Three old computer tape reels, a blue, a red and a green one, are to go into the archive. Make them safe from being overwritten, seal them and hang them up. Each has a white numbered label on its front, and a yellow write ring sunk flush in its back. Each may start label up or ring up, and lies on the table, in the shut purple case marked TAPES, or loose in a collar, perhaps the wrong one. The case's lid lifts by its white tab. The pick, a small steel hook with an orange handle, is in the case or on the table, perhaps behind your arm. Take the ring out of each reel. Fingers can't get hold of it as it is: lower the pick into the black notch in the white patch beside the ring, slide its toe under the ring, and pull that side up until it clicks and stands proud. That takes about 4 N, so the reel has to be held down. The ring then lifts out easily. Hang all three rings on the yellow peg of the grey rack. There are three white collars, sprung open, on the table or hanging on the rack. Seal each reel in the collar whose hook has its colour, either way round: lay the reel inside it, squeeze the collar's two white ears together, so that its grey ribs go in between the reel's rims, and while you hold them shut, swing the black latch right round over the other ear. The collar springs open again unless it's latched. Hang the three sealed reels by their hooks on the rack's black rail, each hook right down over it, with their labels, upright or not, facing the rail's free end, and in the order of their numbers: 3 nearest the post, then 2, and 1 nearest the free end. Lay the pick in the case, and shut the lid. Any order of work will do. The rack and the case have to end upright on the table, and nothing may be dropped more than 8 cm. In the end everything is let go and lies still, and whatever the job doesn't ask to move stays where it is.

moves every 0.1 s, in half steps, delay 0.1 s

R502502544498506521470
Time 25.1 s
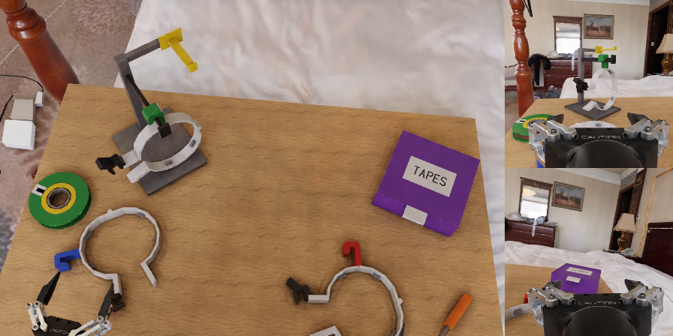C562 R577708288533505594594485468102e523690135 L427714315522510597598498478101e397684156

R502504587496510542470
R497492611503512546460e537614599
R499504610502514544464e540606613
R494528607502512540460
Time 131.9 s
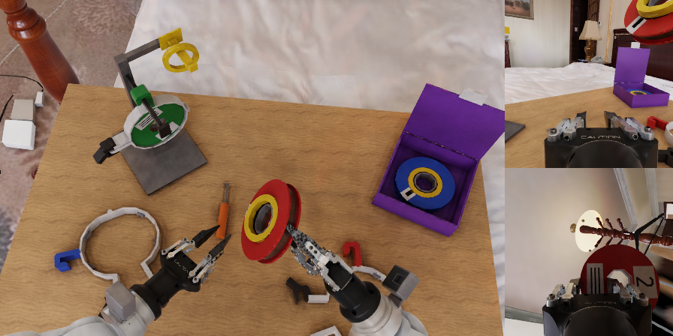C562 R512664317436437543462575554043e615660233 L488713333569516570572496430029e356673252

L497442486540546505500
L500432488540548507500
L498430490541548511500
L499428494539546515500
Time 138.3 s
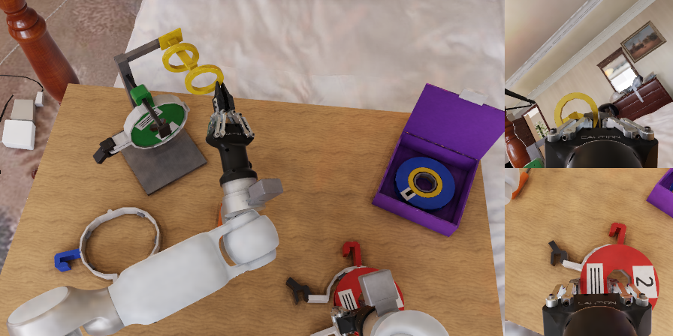C562 R544732303492592539597499522043e621646219 L486685397480474594580551531010e421703284

R502504498
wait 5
R498518500497502496490 L488504521501500496490
R494538501495504495490 L475508541503498493490
R490542500 L465506551
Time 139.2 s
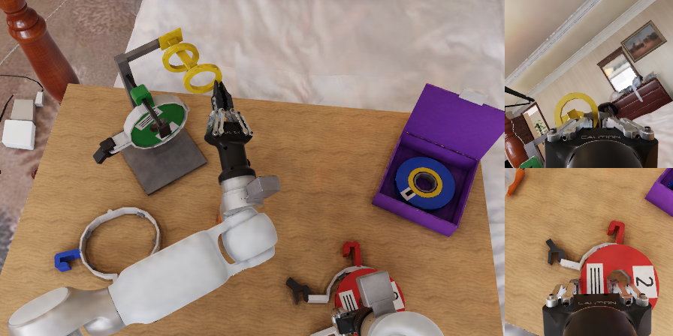C562 R545734303494592538598497521043e620647220 L484686400480474594581549531010e421703284

R498532498 L468502547
R500518500e498488511 L479498530
R498516500e499484515 L480500524
R501514504 L484502523
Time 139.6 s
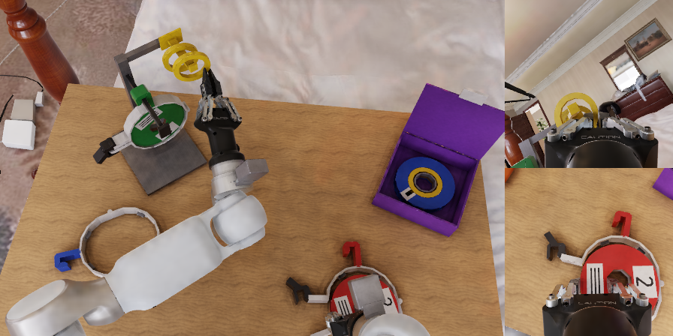C562 R544741302495593537598497521043e619648224 L479687408479474594581548532010e421701286

R501514504 L482502524
R500512502 L485500519
R498508500 L490498512
Re498480513 L493502505
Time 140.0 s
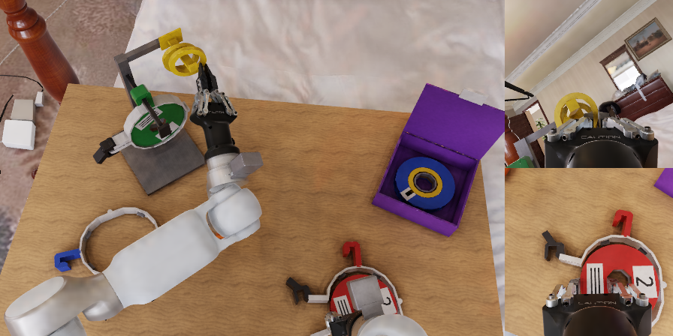C562 R544743303495593537598497521043e619647225 L477688411479474594581548532010e421700287

Re499476515 L496508503
L496514503
L498516502
L502512500
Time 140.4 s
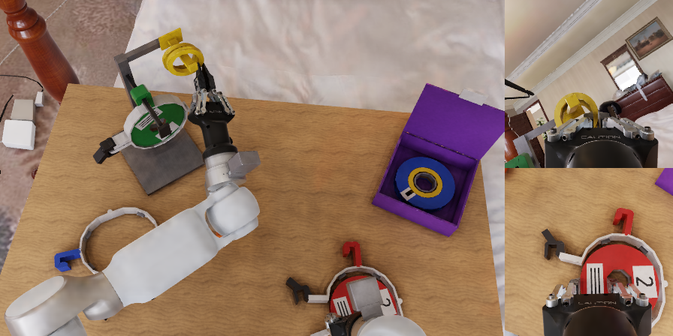C562 R544743302495593537598497521043e619645227 L476689412478473594581548533010e421700287

L502506500
Re499486506
Re499486506
hold
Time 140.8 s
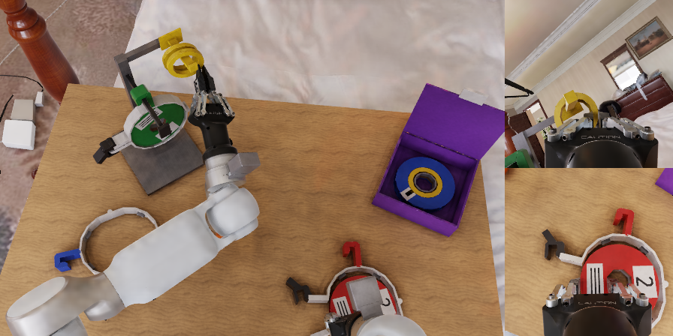C562 R544743302495593537598497521043e619644227 L476691412478474594581548533010e421700287

hold
hold
hold
hold
hold
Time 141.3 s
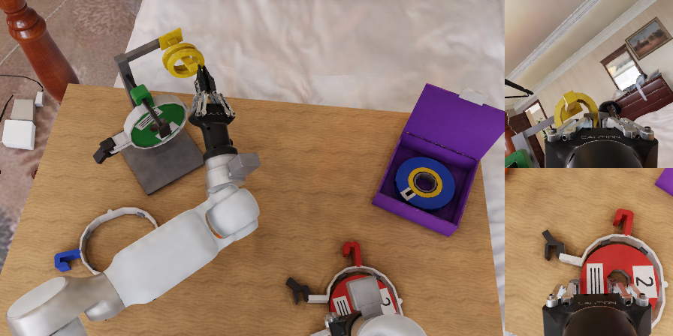C562 R544743303495593537598497521043e619644228 L476691412478473594581548532010e421700287

hold
hold
R502500500500500500514 L500500500500500500514
R504500501500500500510 L500500500500500500513
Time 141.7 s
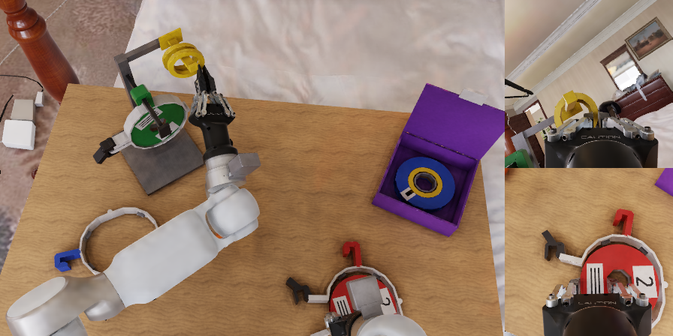C562 R544743303495593537598497521043e619643228 L476691412478473594581548532011e421700287

R504500501500500500509 L500500500500500500510
R504500499
R505468485 L507502474
R507436472500498500500 L517504450
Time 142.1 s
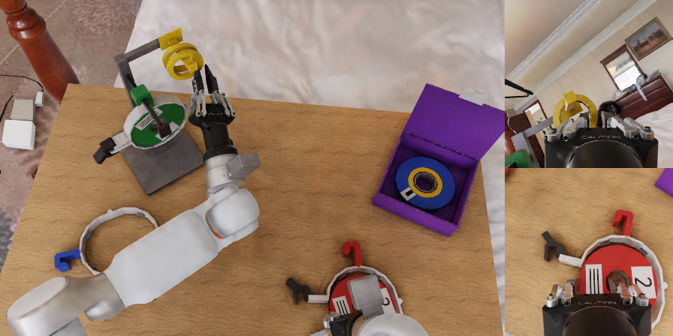C562 R544742302495593537598497520052e619643225 L476690412478473594581548533022e421701286

R498436480514476510509 L537510428493506497500
R492456489526458519509 L546508420488510492500
R499486484521452516515 L548514411472520481494
R495502485518446511510 L548522408456530474494
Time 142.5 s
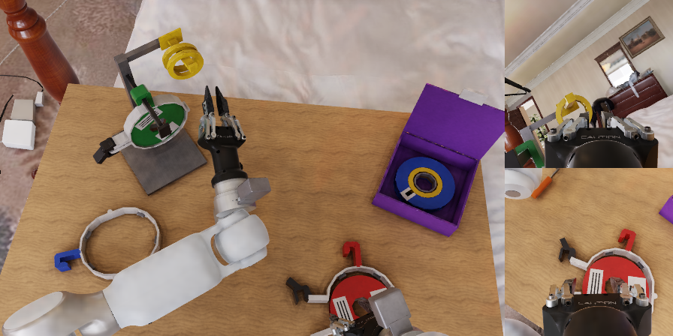C562 R543731301478586546591501542060e622640208 L483694398482482597584548525021e418705281

R497508493513442506514 L541518405454530472492
R500512498510442500509 L539520403455528476495
R499508506509442492512 L541528403451526479494
R497508507504442487508 L537526403449524479500
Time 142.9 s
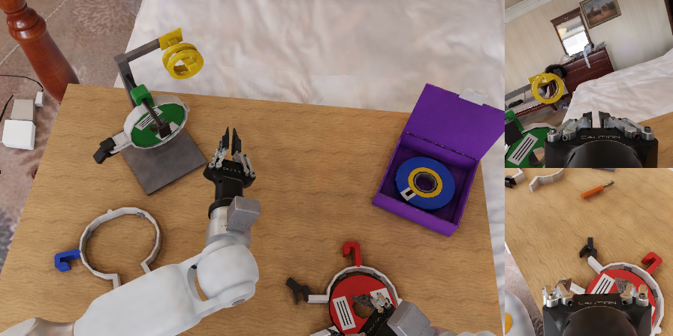C562 R540731299456581539564497577075e622639200 L492702379502519598593536492012e408709274

R494504509501442482510 L537524405449522479500e450452538
R496502511498442478506 L532520410454522484500e446440549
R494500511493444473506 L534524410455522486500
R496500511490448467500 L533530408455520486500
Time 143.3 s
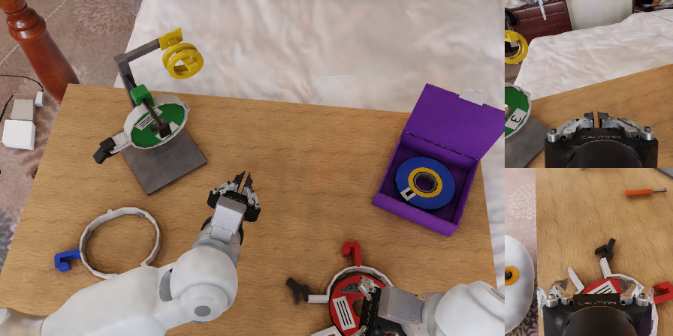C562 R538732299455587518524493597085e621638215 L499711359522554582593514466009e401703277

R494500509487450464500 L532528410455516488500e484472521
R494502509487452462500 L528528413457512490500e486470523
R498500509492472477500 L531530415461510489491
R501500506497494494500 L534538410460510491491
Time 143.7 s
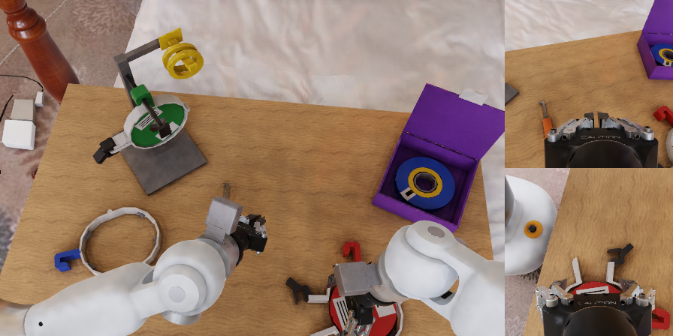C562 R536733300474597497488500599088e615632238 L506719340536575556589492455006e398698281

R506504501 L534538410462508491500e492476520
L534536412464506491500e488466525
R502502498 L527540416467504496500
R501502496 L534542410467504496500
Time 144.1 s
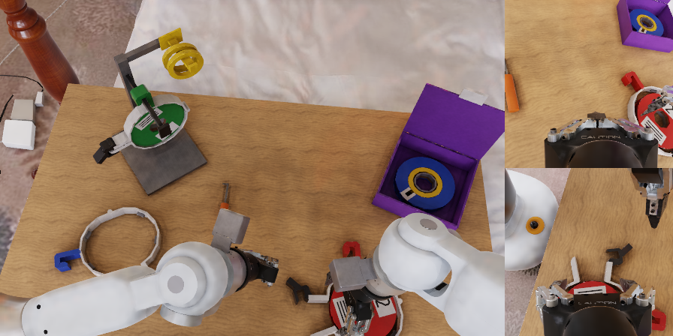C562 R536732301476597496487501599088e614631240 L513726323543584534585475455000e397695283

R502502498 L522526445481502497500e502488512
L505510483e492480514
L497498505
hold
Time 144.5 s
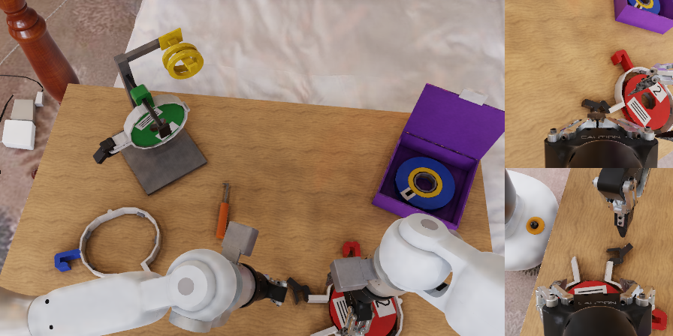C562 R536733300476597496487501599088e614632240 L517732312545587521584467458000e398694285

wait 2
R496520499
R493534497
R493536495
R496522499
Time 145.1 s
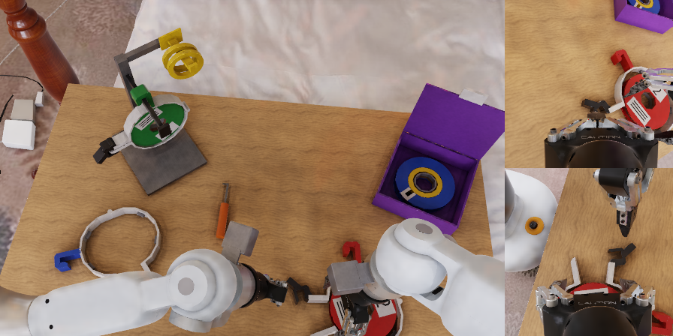C562 R535737300475597496488501599088e614633241 L517732312545587521584467458000e398694285

R496518501
R496518501
R496518499
R498510500
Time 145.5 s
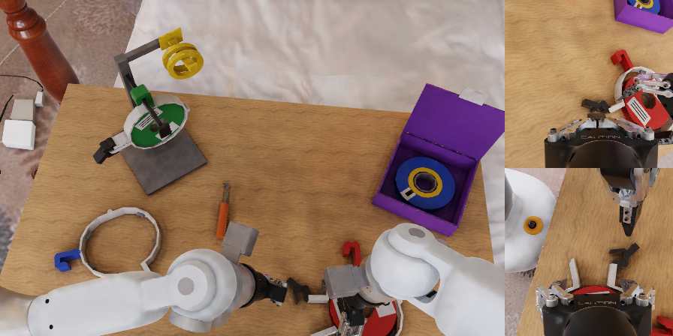C562 R535740300475597496488501599088e613634243 L517732312545587521584467458000e398693285

R498510500
R496512503
R496514501
R498512500
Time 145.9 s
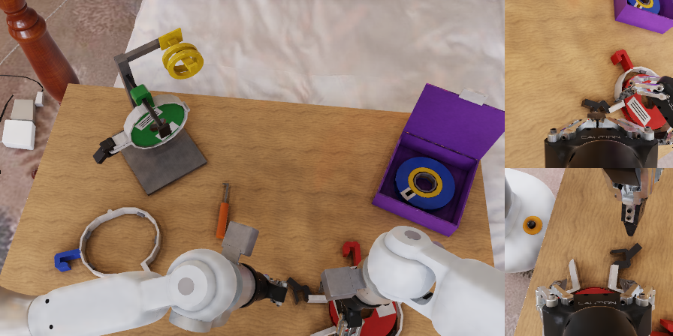C562 R534743300475597496488501599088e613635244 L517732312545587521584467458000e398693285

R498508500502500498460e496492509
R498504500502500498460e495490507
R500498502502498500460
R500498500500498500460
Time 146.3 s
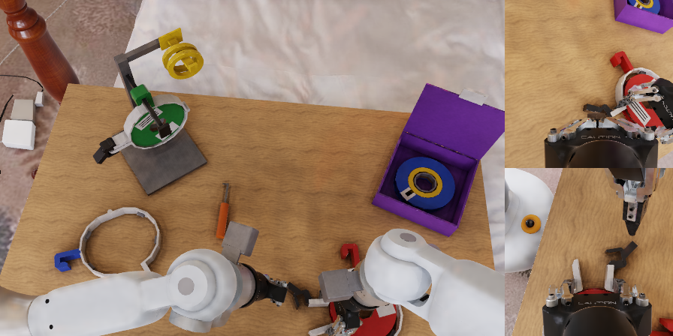C562 R534745300476597496488501599055e612635245 L517732312545587521584467458000e398693285

R500498500500500500460
R500498502500500500463
R500498502500500500478
R500498502500500500481
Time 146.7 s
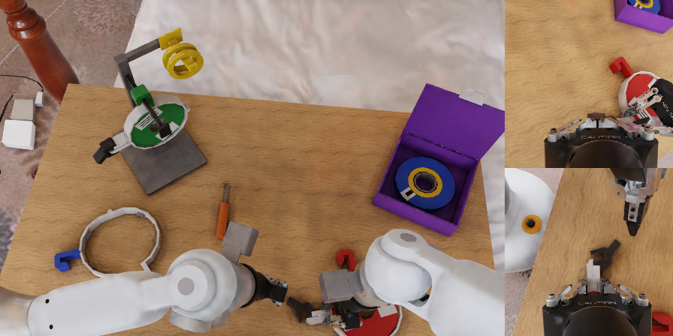C562 R534745300476597496487501599020e612635245 L517732312545587521584467458000e398694285

R500498502500500500481
R500498502500500500481
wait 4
L513526504
L528550507
L527560503e509486517
L521552504e503472524
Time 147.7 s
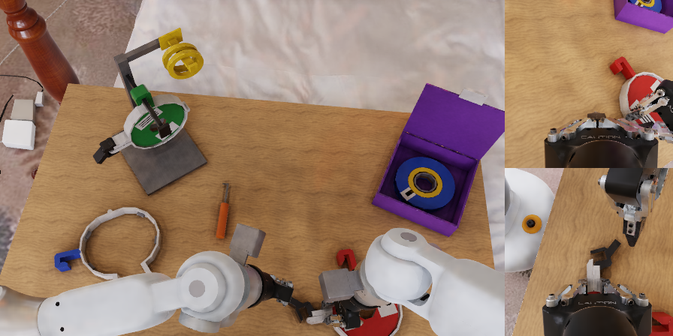C562 R534744300476597496487501599020e612634245 L521737313545587521584466458000e400695285

L496530499
L482514481
L478502472e470478502
L478502470e468472504
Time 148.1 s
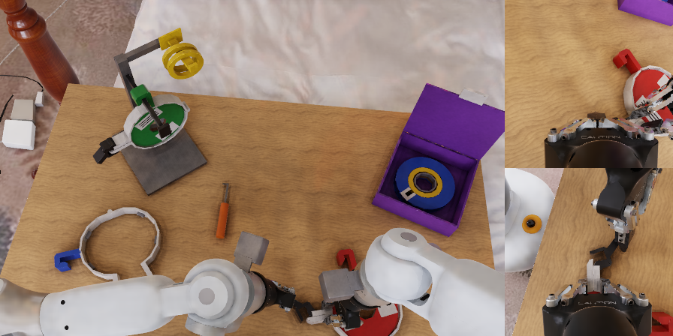C562 R534744300476597496487501599020e612634245 L521742311545587521584467458000e399692287

L480502469
L485502466
L489500465
L493502463e490492500
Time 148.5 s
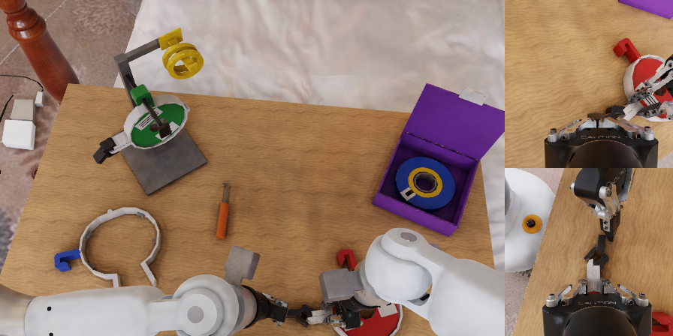C562 R534744300476597496487501599020e612634245 L518742305545587521584467458000e395689287

L501502461e497490505
L505500464
L510500468
L514500469
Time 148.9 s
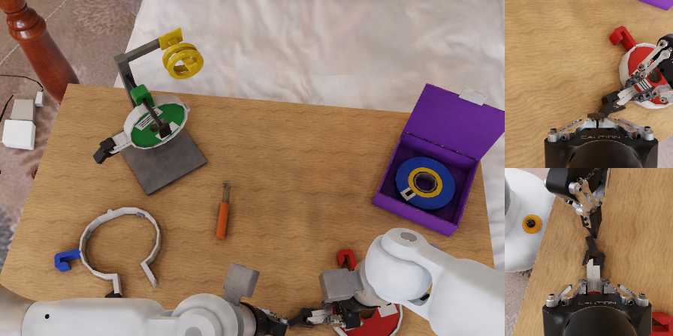C562 R534744300476597496487501599020e612634245 L517742299544587521585467458000e395688287

L510500478
L504500489e501492506
L491484496e485478509
L479468498
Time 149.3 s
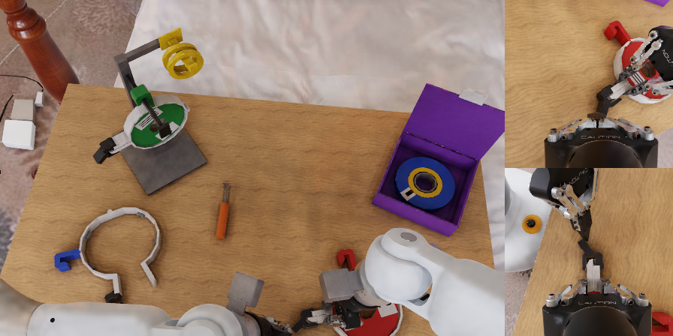C562 R534744300476597496487501599020e612634245 L519742296544587521585467458000e396688288

L471452497
L468444494
L485462495e479468508
L496484501e489478508
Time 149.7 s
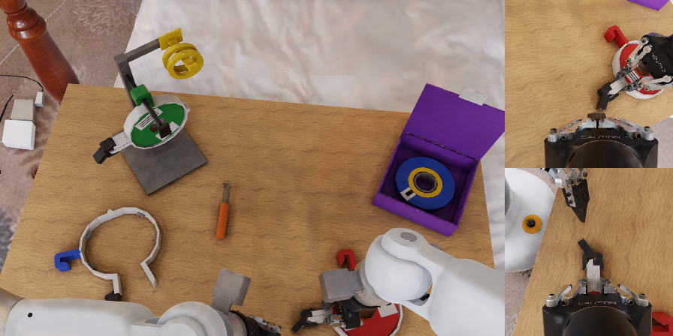C562 R534744300476597496487501599020e612634245 L513733294544587521584467458000e392683289

hold
hold
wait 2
R500472500 L460500504
R498444500 L420500509
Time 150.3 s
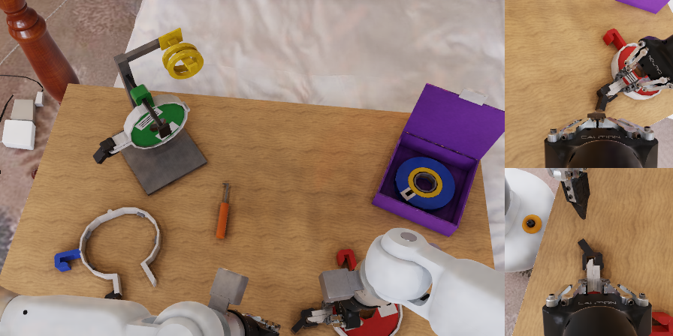C562 R534744300476597496487501599020e612634244 L512732294545587521584467458000e389680288

R490418510511494506490 L401500513
R482408514521488514490 L402500510
R459414532533484524490 L403500512
R438424550542480529490 L401500515
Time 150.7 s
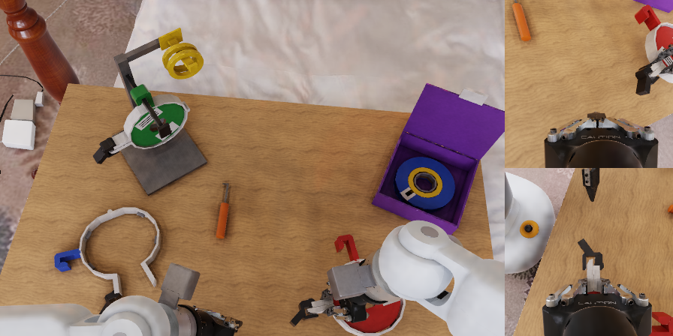C562 R531728303469595504482490598020e615630238 L493733296545587521584466458000e370671276

R424442559542482527490 L401500513e416424412
R418456562539486525490 L399500513e426420408
R414472561537488524490e499540515 L438502508
R410478564537490524490e494546523 L476502504
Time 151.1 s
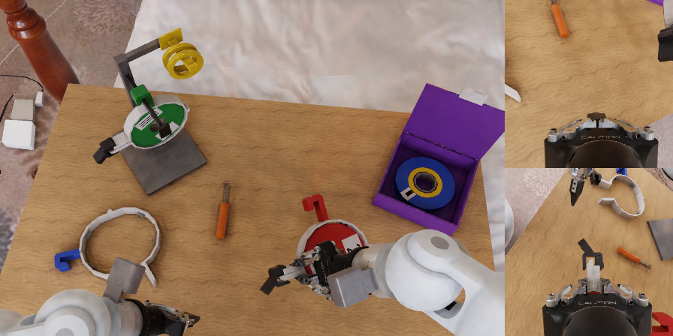C562 R516716317450582528477456587020e617633234 L475733299545587521584466458000e354658261

R408484564537492524490
R411486568539492521490
R413492567536494520490
R411496570536496518490
